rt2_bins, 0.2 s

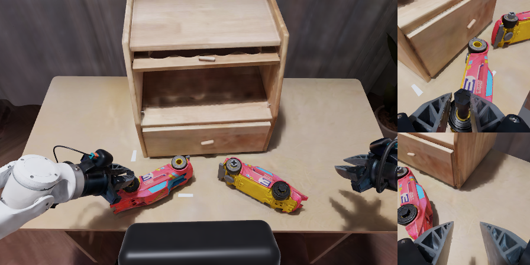R 362 -373 191, 58 41 -71, 57 -82 -1, 32. L 369 169 146, 44 -57 -69, -79 -61 0, 19. Camera -4 2 853, 58 -2 -81, -2 -100 1

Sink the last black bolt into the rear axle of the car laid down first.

0 128 128 128 128 128 128 159 126 130 126 115 116 128 255
